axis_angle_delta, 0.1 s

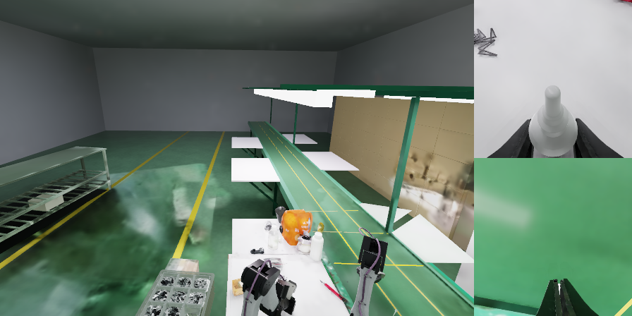R 280 -506 25, -2 3 -100, -97 -23 1, 1. L 265 -68 30, 56 -62 -55, -74 -67 -1, 28. Camera -575 336 1035, 95 -15 -28, -16 -99 0

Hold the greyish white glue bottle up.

right position: 0.1 -0.1 1.5; rotation: -0.68 -0.73 0.00 1.4; gripper: 0.0
left position: 0.0 0.8 0.6; rotation: -0.62 -0.55 0.55 1.3; gripper: 1.2
